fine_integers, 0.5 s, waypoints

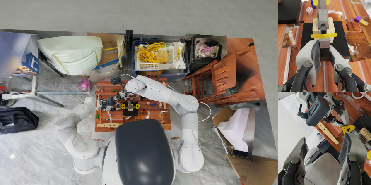R 366 156 273, -11 55 -83, 58 -64 -50, 55. L 336 159 89, 0 -97 -24, -100 0 2, 13. Camera 73 3 1325, 30 1 -95, 4 -100 0
36581,15552,27250,-24149,-8172,-1076,5477,33565,15942,8886,13923,-13690,10727,1295

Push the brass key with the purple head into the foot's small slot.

38578,9852,28118,-25115,-6274,-2264,5539,33474,18223,9236,13838,-13735,10810,2904
